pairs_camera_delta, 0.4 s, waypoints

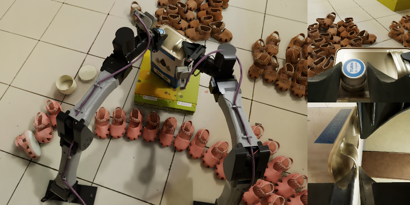R 115 -219 797, -79 -50 36, -7 -50 -86, 6. L 29 -271 807, 69 -67 27, 72 63 -29, 39. Camera 965, 0 -38 -92

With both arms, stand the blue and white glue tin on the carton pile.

R: position x=+4 y=+10 z=+28 rotation rx=-5.6 ry=-1.4 rz=-0.5 grip=+14 | L: position x=+3 y=+8 z=+22 rotation rx=-3.1 ry=+0.3 rz=+1.7 grip=+28
